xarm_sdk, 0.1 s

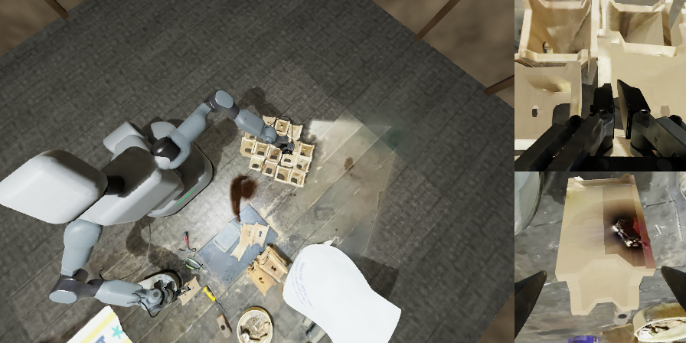R 511 -435 152, 42 -7 -91, 16 99 0, 101. L 337 770 210, 58 32 -75, 52 -85 3, 7. Camera 411 341 1449, -12 12 -98, 69 72 0
right.set_servo_cartesian([510.9, -435.3, 151.7, 180.0, 25.0, 170.7])
right.set_gripper_position(847)
left.set_servo_cartesian([337.3, 769.9, 210.0, 177.5, -41.2, 33.0])
left.set_gripper_position(59)

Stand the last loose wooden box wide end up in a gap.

right.set_servo_cartesian([515.1, -436.6, 142.8, 179.9, 25.0, 170.6])
right.set_gripper_position(849)
left.set_servo_cartesian([337.0, 771.3, 179.6, 177.6, -41.1, 32.9])
left.set_gripper_position(0)
